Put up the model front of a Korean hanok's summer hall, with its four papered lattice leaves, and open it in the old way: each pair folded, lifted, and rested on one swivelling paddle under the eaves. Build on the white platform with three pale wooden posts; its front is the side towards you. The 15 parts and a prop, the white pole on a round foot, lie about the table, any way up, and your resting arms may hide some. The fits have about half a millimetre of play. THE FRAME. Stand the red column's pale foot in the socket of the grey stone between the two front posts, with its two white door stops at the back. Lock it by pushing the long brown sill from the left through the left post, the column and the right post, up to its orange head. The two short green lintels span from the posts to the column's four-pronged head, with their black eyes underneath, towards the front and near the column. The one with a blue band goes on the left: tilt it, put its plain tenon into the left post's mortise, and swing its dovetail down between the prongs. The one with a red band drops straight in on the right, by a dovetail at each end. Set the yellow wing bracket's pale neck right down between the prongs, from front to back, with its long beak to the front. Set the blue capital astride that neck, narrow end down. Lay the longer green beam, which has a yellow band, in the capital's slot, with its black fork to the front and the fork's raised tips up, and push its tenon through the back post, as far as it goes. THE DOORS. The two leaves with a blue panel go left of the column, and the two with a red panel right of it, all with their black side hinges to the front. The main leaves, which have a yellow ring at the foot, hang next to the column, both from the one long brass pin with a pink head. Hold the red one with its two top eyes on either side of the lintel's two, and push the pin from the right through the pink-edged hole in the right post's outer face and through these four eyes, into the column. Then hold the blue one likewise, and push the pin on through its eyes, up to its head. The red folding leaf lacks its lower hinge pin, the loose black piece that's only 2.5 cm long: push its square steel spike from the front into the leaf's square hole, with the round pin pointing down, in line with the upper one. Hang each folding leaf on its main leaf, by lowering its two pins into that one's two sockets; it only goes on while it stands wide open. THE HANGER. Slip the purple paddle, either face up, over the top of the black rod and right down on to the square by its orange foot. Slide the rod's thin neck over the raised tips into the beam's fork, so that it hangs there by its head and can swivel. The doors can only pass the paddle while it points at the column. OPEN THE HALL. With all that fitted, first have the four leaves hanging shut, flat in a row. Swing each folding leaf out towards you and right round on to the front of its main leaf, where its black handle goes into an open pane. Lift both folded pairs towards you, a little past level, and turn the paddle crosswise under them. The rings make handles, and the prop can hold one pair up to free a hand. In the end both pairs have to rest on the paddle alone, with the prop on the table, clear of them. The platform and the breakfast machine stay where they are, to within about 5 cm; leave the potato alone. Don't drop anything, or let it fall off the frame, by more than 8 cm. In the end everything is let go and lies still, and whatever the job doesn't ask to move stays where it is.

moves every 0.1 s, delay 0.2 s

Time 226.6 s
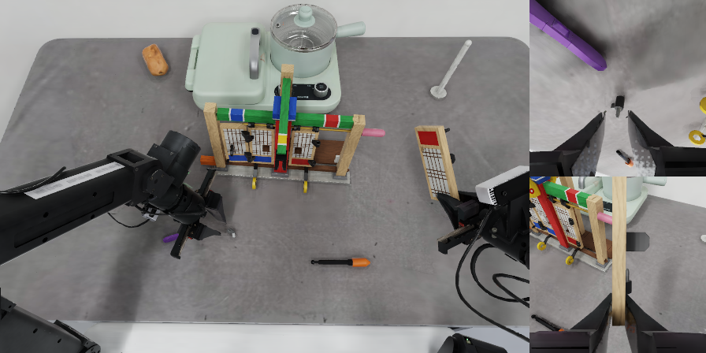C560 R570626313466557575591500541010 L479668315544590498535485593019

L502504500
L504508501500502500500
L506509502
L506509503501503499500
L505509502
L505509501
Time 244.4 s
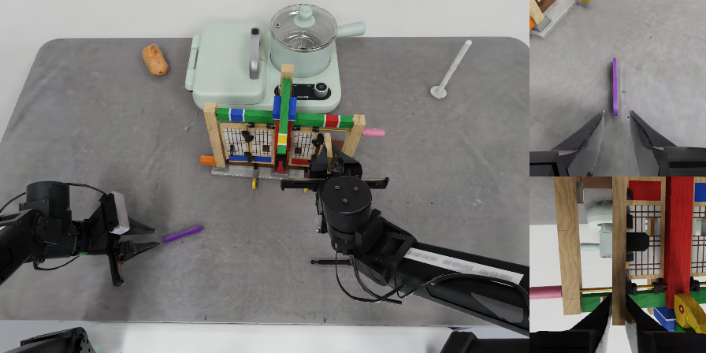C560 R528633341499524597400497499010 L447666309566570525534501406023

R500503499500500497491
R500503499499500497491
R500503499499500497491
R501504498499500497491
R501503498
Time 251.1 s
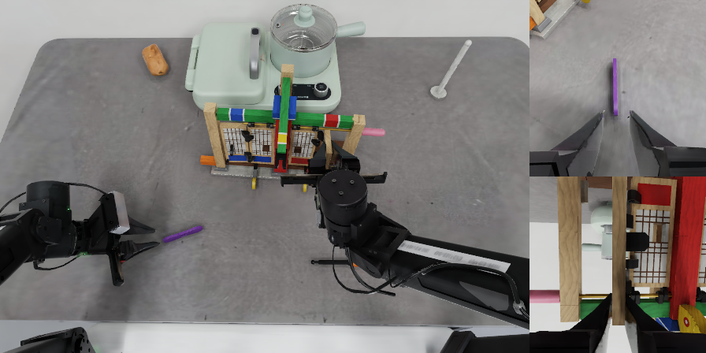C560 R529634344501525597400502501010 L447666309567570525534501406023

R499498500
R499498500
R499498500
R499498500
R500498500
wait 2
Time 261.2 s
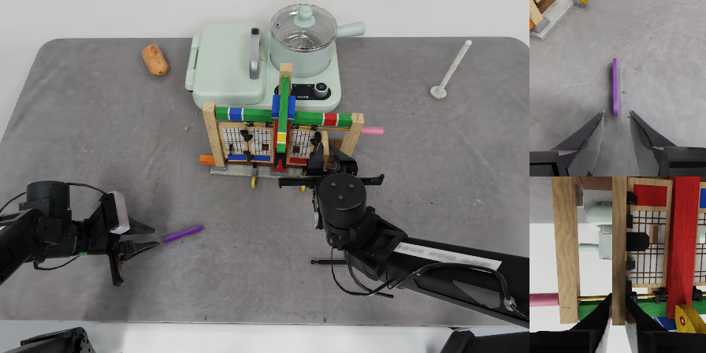C560 R528635344499523597400499499010 L447666309567570525534501406023

R502503499
R502503499
R502503499
R502503499
R502503499
R502503499
R501503499
R501502500
R501502500
R501502500
R501502500
R501502500
R501502500
R501502500
R501502500
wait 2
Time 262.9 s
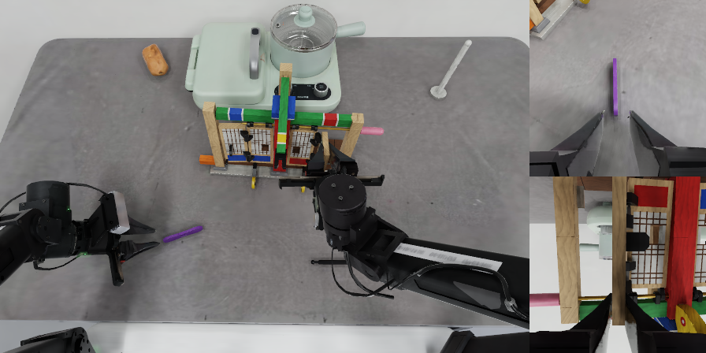C560 R528635343499523597400499500010 L447666309567570525534501406023

R501502500
R501503500
R501505500
R500506499
R500507499
R500509499
R500509499
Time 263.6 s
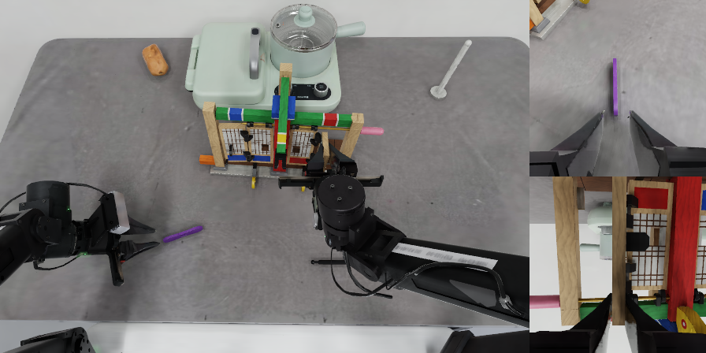C560 R528636344500523597400499500010 L447666309567570525534501406023

R500509498
R500509498
R500510498
R500510498
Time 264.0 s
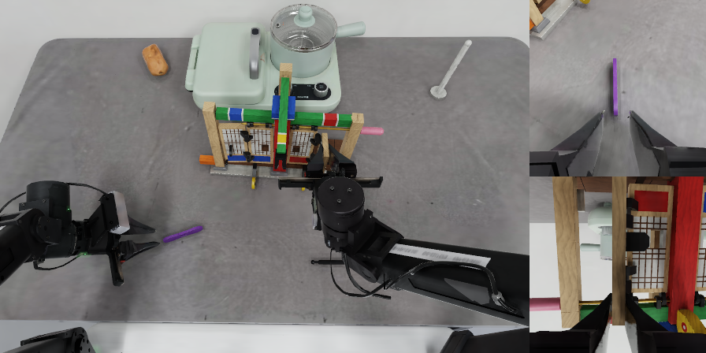C560 R528637344500521598400499501010 L447666309567570525534501406023

R500510498
R500510498
R500510498
R500510498
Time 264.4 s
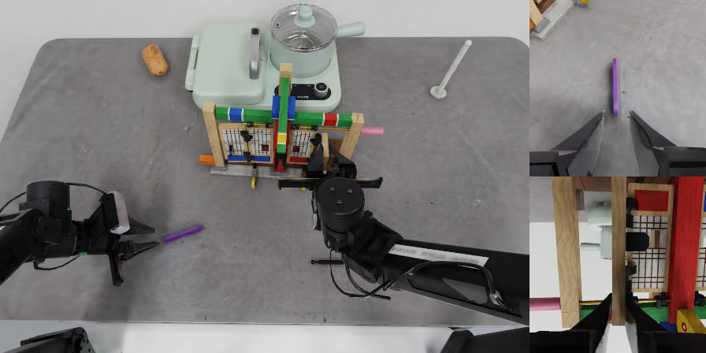C560 R528637344501521598400499501010 L447666309567570525534501406023

R500510498
R500510498
R500510498
R500510498
R500510498
R500510498
R500510498497499499491
R500510498
R501510497497499499491
R501510497497499499491
R501510497497499499491
R502510496497499499491
R501510496497499499491
R501510497497499499491
R502507498
R502505499
R502505499
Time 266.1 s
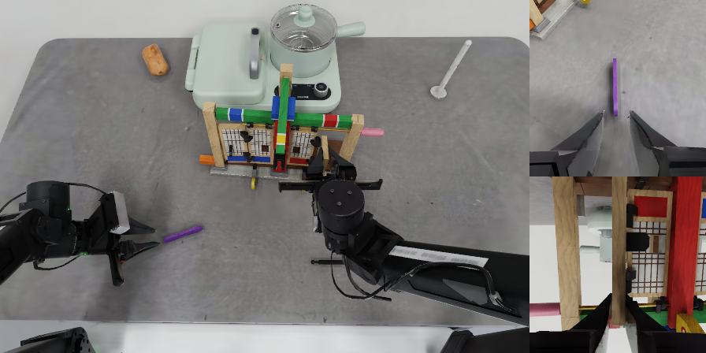C560 R528638343500522597400499500010 L447666309567570525534501406023

R501505499
R501505499
R502505498
R502505498
R501505499
R502505499
R502505499
R502505499
R502505499
R502505499
R501505499
R501505499
R501504499
R500502499499501499514
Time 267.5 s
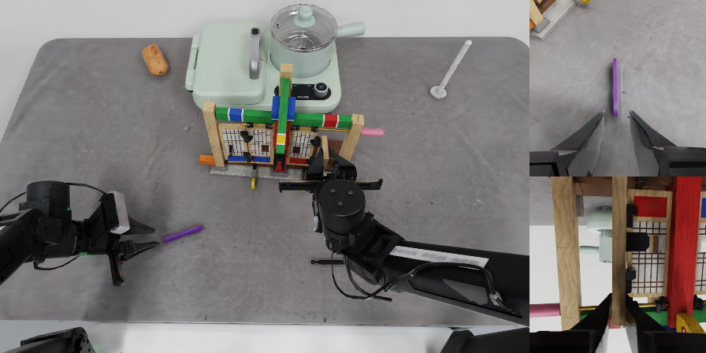C560 R528638343499522598400498500010 L447666309567570525534501406023

R499500500499501499514
R500498501499501500511
R501484505505503505500
R502478495506503506500 L497489507504498504500
R502474484506503506500 L493478515507497507500
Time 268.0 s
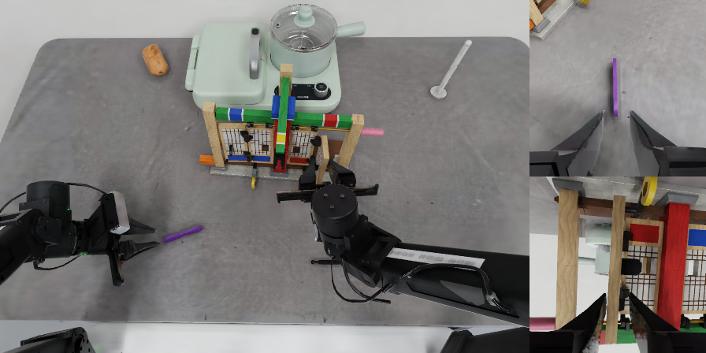C560 R527644341498529596400504496022 L447666309567570525534501406023

R504474476506504505500 L488460523512494511500
R504476474506505505500 L486450525513492513500
R509466481504507510500 L489439520514489514500
R514455489503508515500 L492437514514487514500
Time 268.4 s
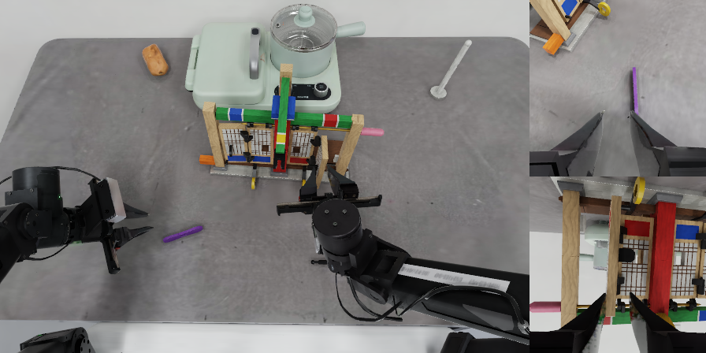C560 R526640331496528596400504494022 L444652317557572539537520409023

R528454503498512529500 L497435505513484511500
R540461512494514540500 L500434500512482508500
R545472513491517547500 L509436493511479503493
R543479509490517549500 L516438489511476500493
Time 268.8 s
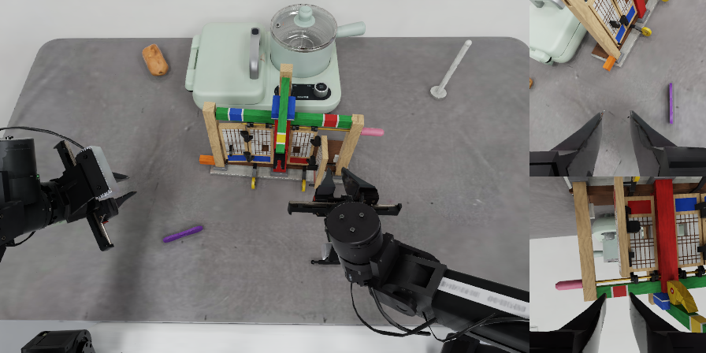C560 R535630330499534594402479506022 L444626320539570561545543422023

R540483504490518550500 L533456490509478496491
R537484501492519550500 L546472495508480494495
R533485498492521549500 L556492496507486496494
R530485495493522548500 L558500496509491497500
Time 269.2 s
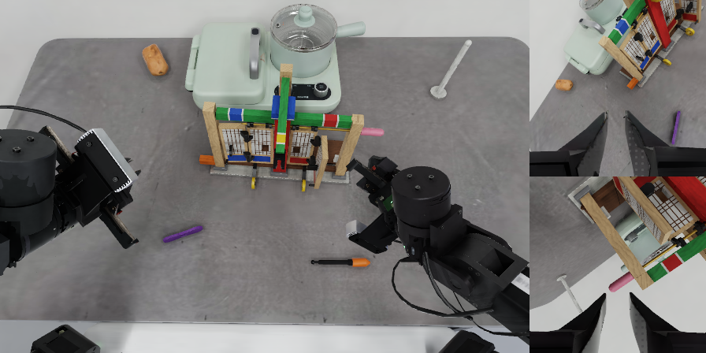C560 R551629330496550587432435534022 L459609315527562574558551436012

R526483493493523547500 L559507491510496499500
R524483491494523546500 L559510488511500500500
R520483490494524546500 L557518484511503502500
R517483489494524545500 L556521481511504503500
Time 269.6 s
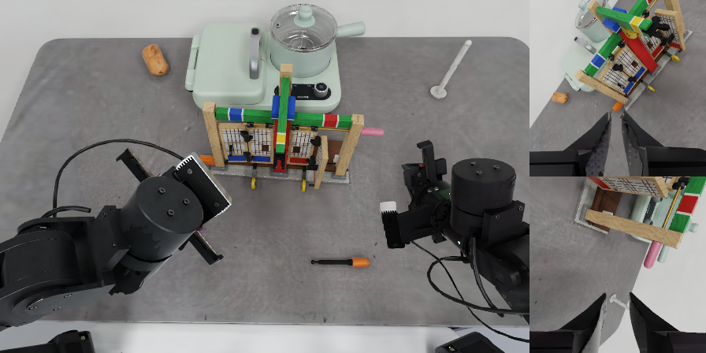C560 R562630325489561579487421559022 L483614310524556579557558442008

R514482490494525544500 L553527480511506505500
R512482490495525543500 L551532481511508507500
R509481491495525542500 L546538487510510511492
R507481491494525542500 L545543491510511513492
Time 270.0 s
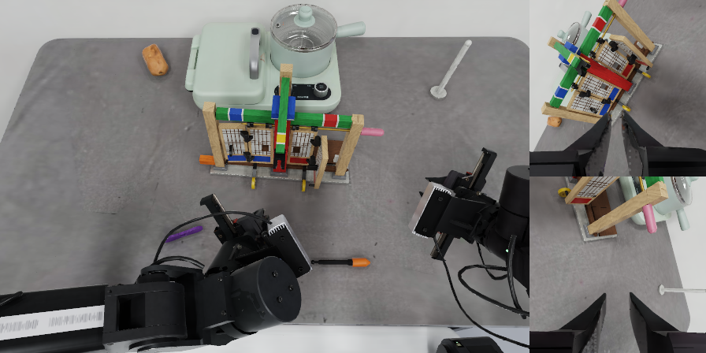C560 R567631318479565573546441566022 L504626301529550582543569443008

R505481494495523539500 L538547508510513516500
R504481497496522536500 L534549522510514518500
R503483501498517527500 L525540542510515518500
R504485504499513520500 L517531554510516518500
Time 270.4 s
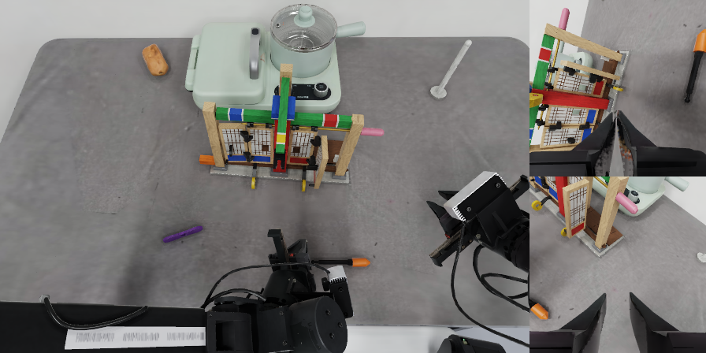C560 R569630313468563571584484552022 L518646302532549581516582445000

R504486506503508509500 L507516560512514515500
R505486507505504502500 L501508559512513513500
R505485508507502498500 L498500546511510509500
R506485508507502497500 L496497535509507506500
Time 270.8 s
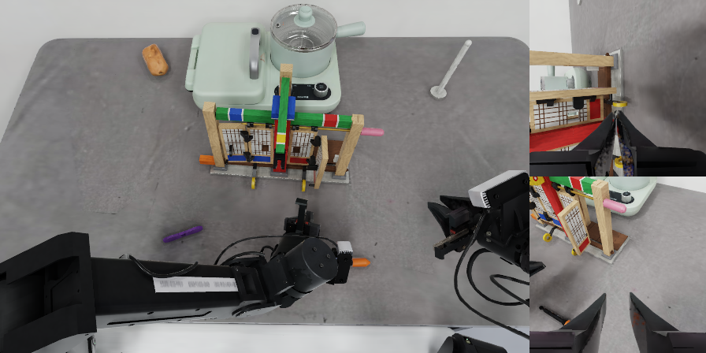C560 R568630311463561570590504543022 L521656320535547581492587452000

R506484508508502497500 L499497517506504503500
R506484508508502497500 L500499507503502501500
R506484508508502496500
R506485509508502496500
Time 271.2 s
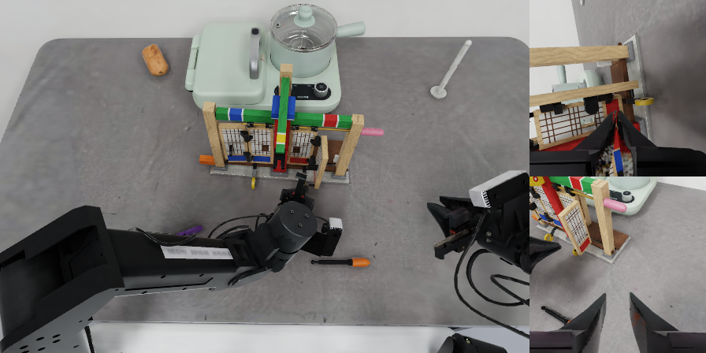C560 R568630311463561570590506543022 L520655332538543582482590461000

R506485509508502496500 L499501502
R507485509508502496500 L499501502
R507485509508502496500 L499501501
R507485509508502496500 L499500501
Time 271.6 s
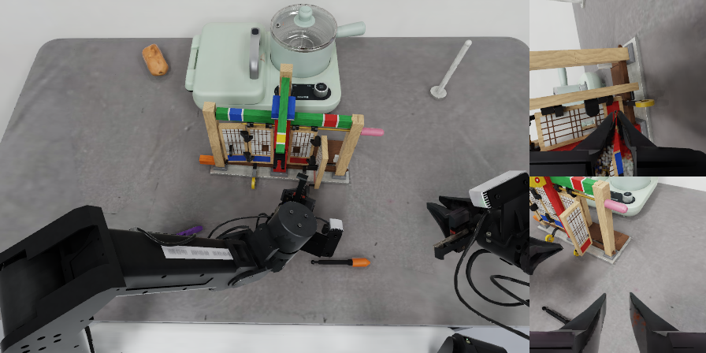C560 R568630311462561570590506543022 L521655332539543582481590462000

R507485509508502496500
R507485509508502496500
R506488507506502497500
R504492504504501498500
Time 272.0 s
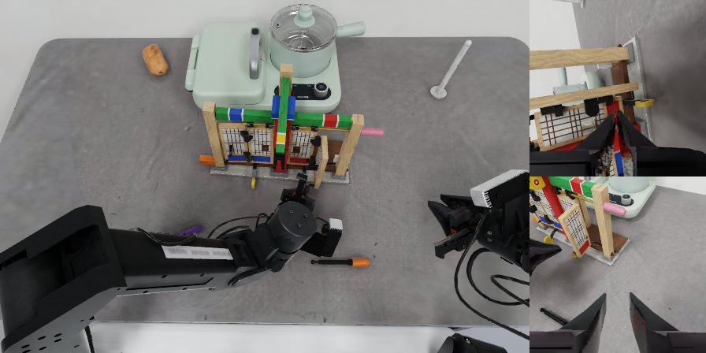C560 R568628312464559572590503543022 L520656332539543582482590462000

R502496502
R501496502
R501496502
R501496501
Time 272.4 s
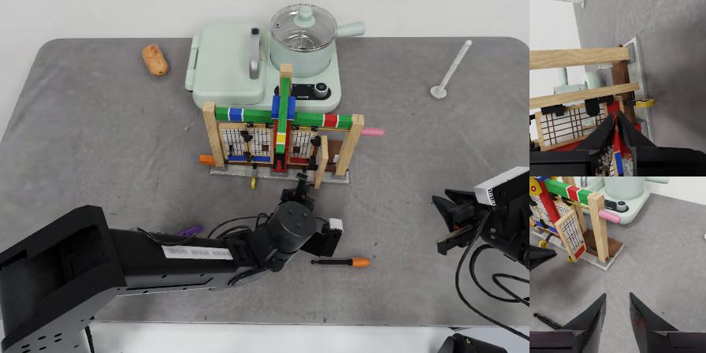C560 R569627313465558574591501542022 L520655332539542582482591462000

R501496501
R500497501
R500497501
R500497501
R501497501
R501497501
R500497501
R500497501
R500497501
R500497501
R500497501
R500497501 L503505509
R501497501 L507509519
R501497501 L515509519
R500497501 L523504513
R500497501 L528501510
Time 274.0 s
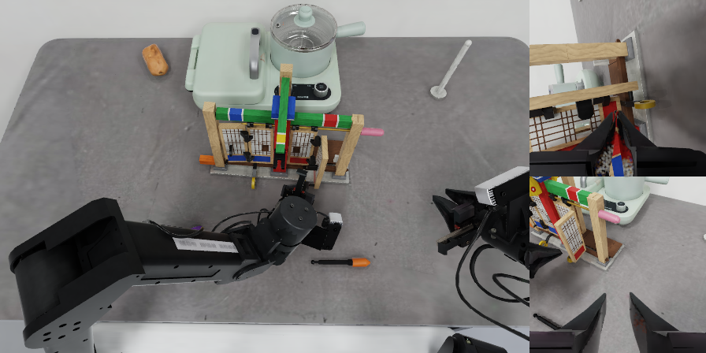C560 R570627313465557574591501542022 L522659337537543583482590461000

R500497501 L530500510
R500497501 L526500515
R500497501 L521501519
R500497501 L512502520
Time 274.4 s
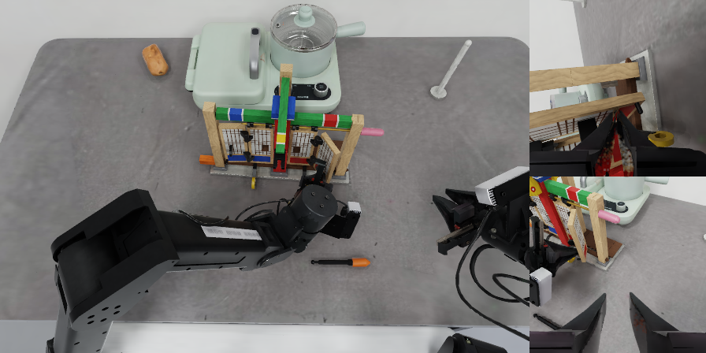C560 R569627313465557574591501542022 L532659342538541583483591462000

R501497501 L507502518
R501497501 L502498505
R500497501 L499496494
R500498501 L499496491
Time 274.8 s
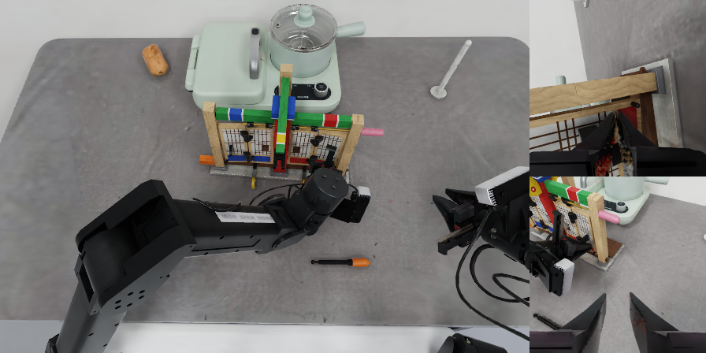C560 R569627313465557574591501542022 L534659349537542583483591462000

R500498501 L501496495
R500497501 L502498498
R501498501 L502498499
R501498501 L502498499
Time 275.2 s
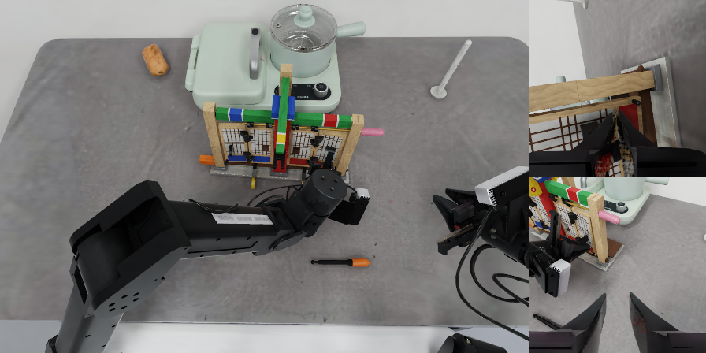C560 R569627313465557574591501542022 L534659347538542582482591462000

R501498501 L502498499
R500498501 L502498499
R500498501 L502498499
R500498501 L502498499
R501498501 L502498499
R501498501 L502498499
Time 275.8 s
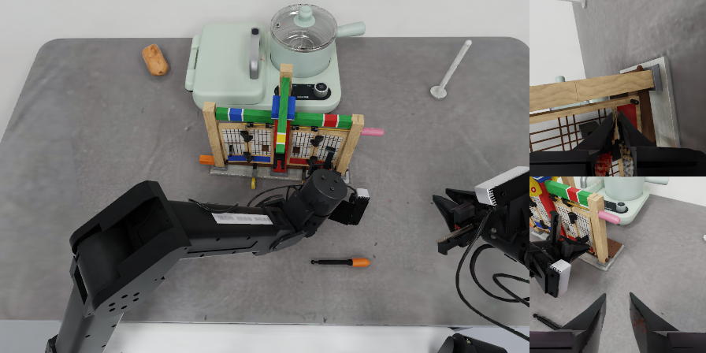C560 R569627313465557574591501542022 L534659347538543582482590461000

R500498501 L501498499
R500498501
R500498501
R501498501
R501498501
hold
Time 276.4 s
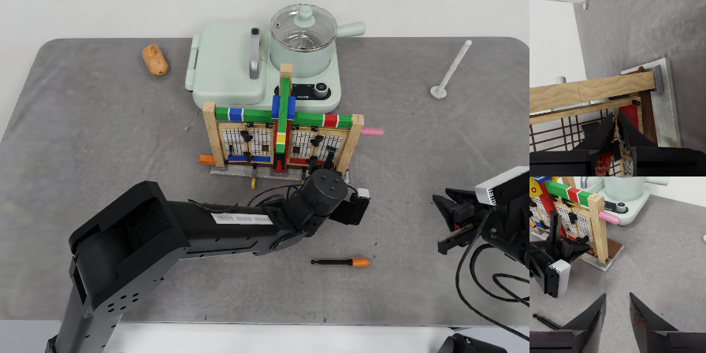C560 R569626313465557574591501542022 L534658347539542582482591462000

hold
L496496492
L493492484
L490490479
L488490478
L486485481502498499500
L487479484504498498500
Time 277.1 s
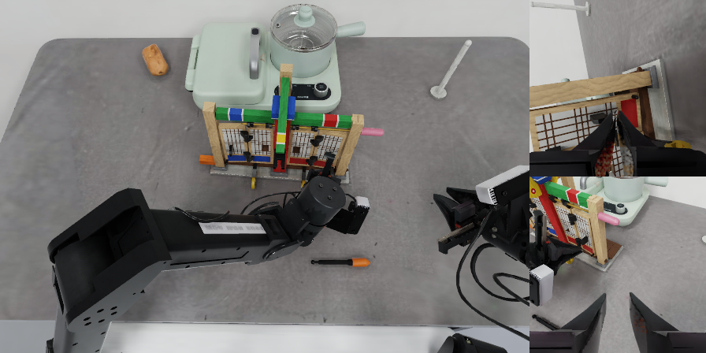C560 R570626313465557575591500542022 L532654339540542581481591462000

L494477493509498495500
L501477500513498493500
L506487509511498495500
L509496515507498497500
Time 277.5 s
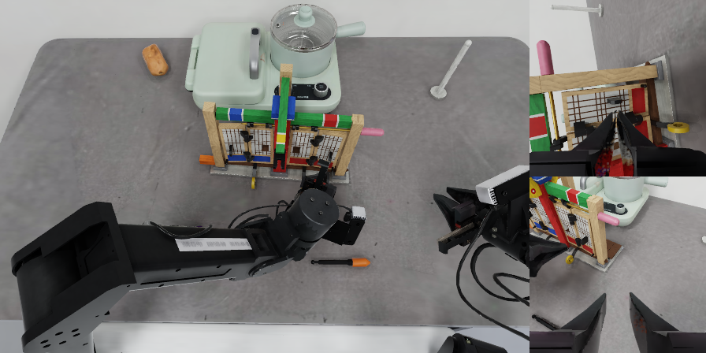C560 R570626313465557575591500542022 L530646335542533585486595471000

L505502512503498499500
L501501507
L499500503
L499501503
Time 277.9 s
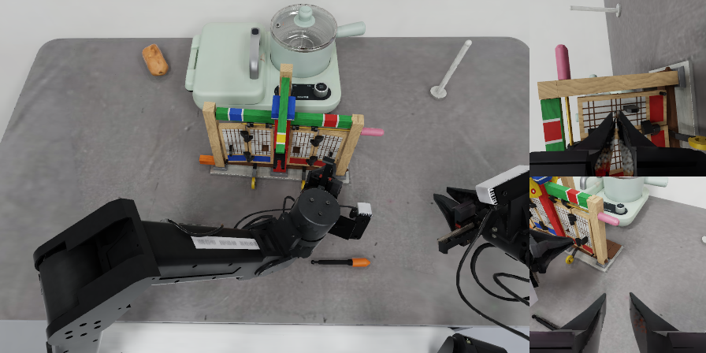C560 R570626313465557575591500542022 L533645338542527587489596476000

L498502502
L498502502
L498502502
L498502502
L498502502
L498502502
L499502502
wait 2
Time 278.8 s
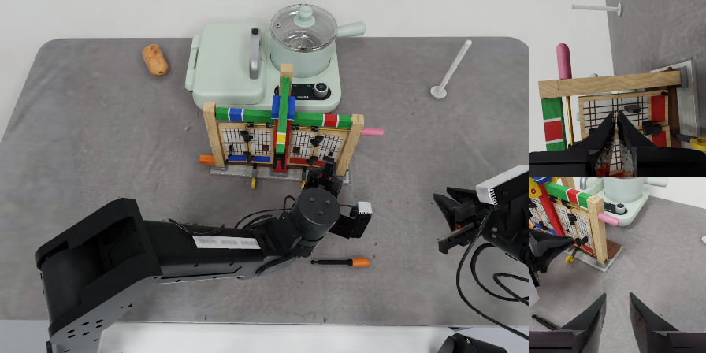C560 R570626313465557575591500542022 L532645339541526587489597476000

hold
hold
L503501508
L506503515
L508505520
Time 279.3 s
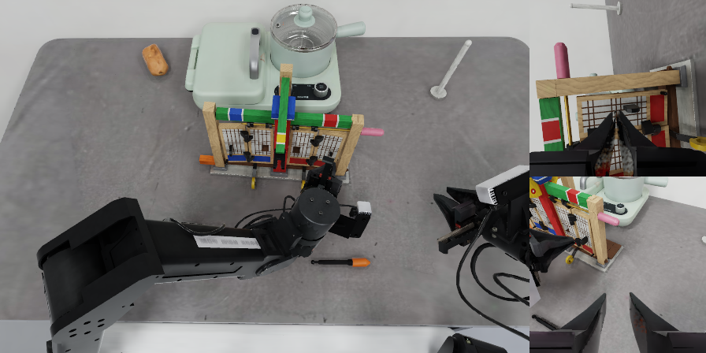C560 R570626313465557575591500542022 L533645340541526588490597476000

L510505519
L507504514
L503503510
L500501500
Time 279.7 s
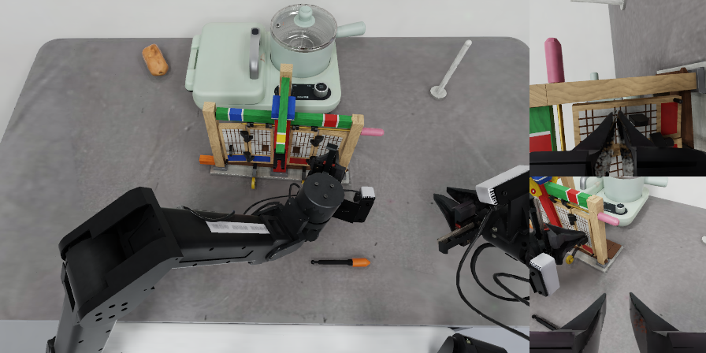C560 R570626313465557575591500542022 L535646348540525588490597477000

L498499492
L498500490
L500498494
L500499498
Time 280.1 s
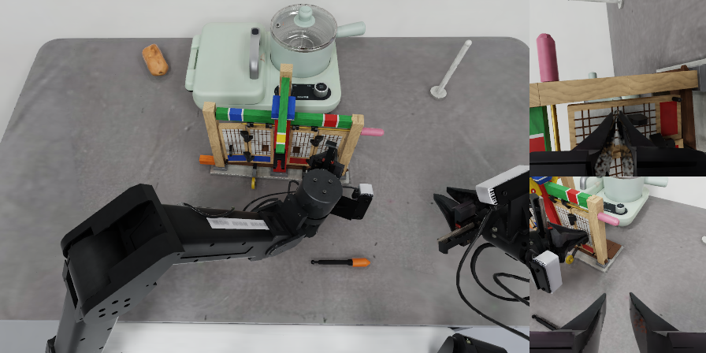C560 R570626313465557575591500542022 L534647347540526588489597476000

L500499498
L500499498
L500499498
L500499498
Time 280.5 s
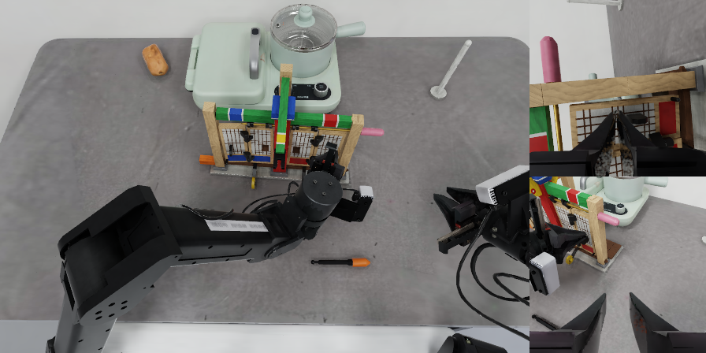C560 R570626313465557575591500542022 L534647347541526588489596476000

L500499498
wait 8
L496497490
L491495480
L494486476
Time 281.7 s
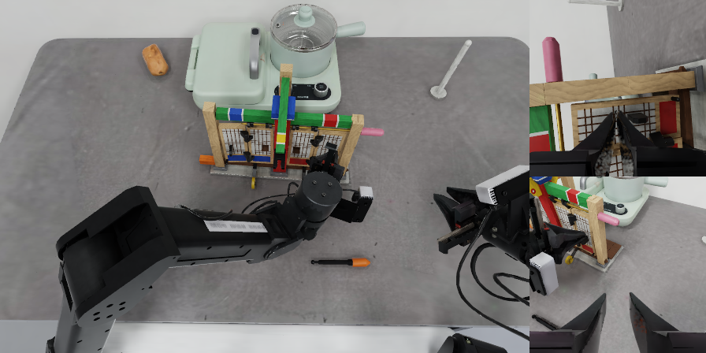C560 R570626313465557575591500542022 L534646345541527587489596476000

L498479478
R495508497496494494500 L505464479499499500500
R490516494493488488500 L509455479498498500500
R484530488487480480507 L507444480497498499500
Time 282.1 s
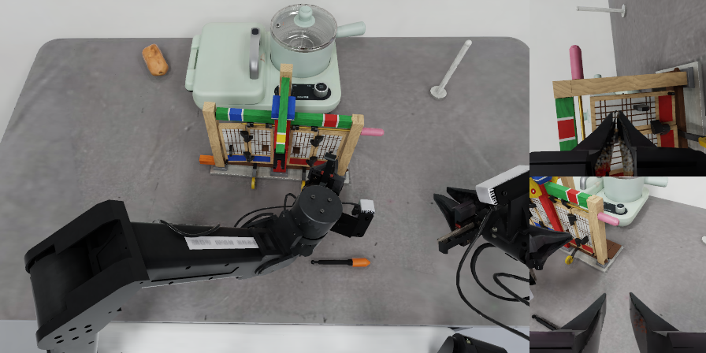C560 R569626313465558574590499544022 L533638336542526587489596476000

R479538485484474475507 L501441481496497498500
R478543482482470471508 L490441485494496498500
R478544481481468469505 L483442487493496498500
R479543482482468468508 L471447493492495497500
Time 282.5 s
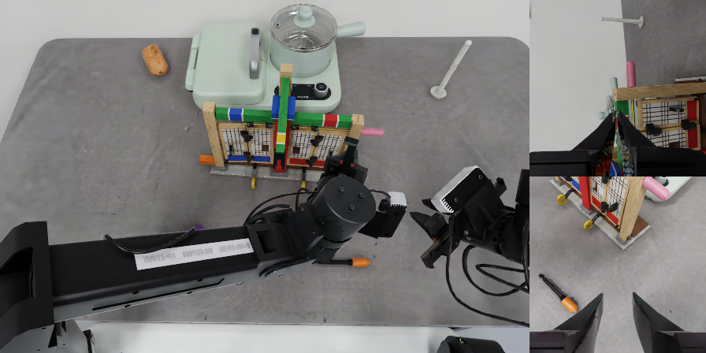C560 R561637310463576553573488568029 L536617329542528587493596473000

R480542482482468468506 L463450496491495497500
R482538483484470470500 L453458502490494496500
R484535484485472472500 L447464505489494495500
R490525488489480480500 L442475506487493494500
